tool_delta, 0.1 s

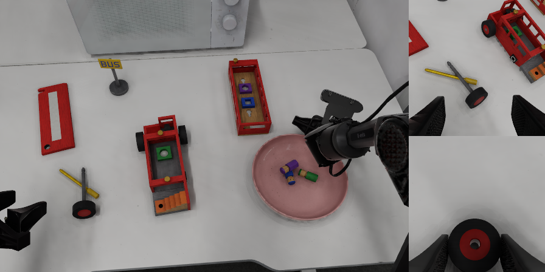R 299 664 434, 38 71 59, 85 -2 -52, 46. L -293 515 196, 36 67 65, 92 -15 -36, 59. Camera 693, 0 85 53, 100 0 0

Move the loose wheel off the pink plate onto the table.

R501498507500500500494 L500500500500500500501
